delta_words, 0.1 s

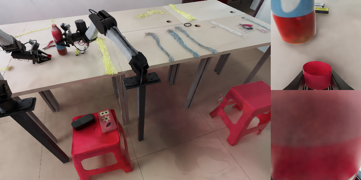R -525 501 932, -94 4 -34, -34 1 94, 59. L -605 586 868, 88 36 31, 33 0 -94, 28. Camera 597, -1 73 68, 100 2 0

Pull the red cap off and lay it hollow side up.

R up 9 tipaway 1 tipleft 1 open 39 L open 13
